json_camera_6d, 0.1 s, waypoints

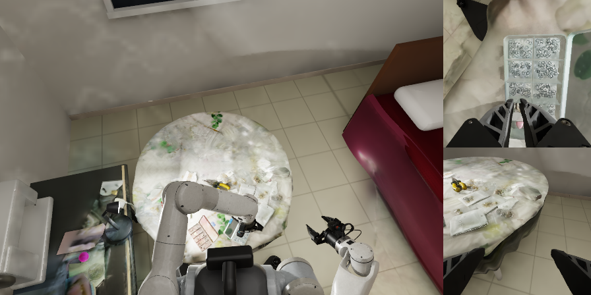R 411 332 1192, -37 -30 88, 89 -39 24, 82. L 127 383 1285, 10 58 81, -88 -32 34, 7. Camera 1309, -1 -54 -84
{"right": {"position": [0.411, 0.332, 1.192], "rotation": [-0.268, -0.872, -0.410, 0.889, -0.388, 0.243], "gripper": 0.082}, "left": {"position": [0.127, 0.383, 1.285], "rotation": [-0.461, 0.747, -0.479, -0.882, -0.325, 0.343], "gripper": 0.007}}

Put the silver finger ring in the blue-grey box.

{"right": {"position": [0.411, 0.332, 1.192], "rotation": [-0.268, -0.872, -0.410, 0.889, -0.388, 0.243], "gripper": 0.082}, "left": {"position": [0.126, 0.371, 1.270], "rotation": [-0.462, 0.748, -0.476, -0.881, -0.323, 0.347], "gripper": 0.023}}
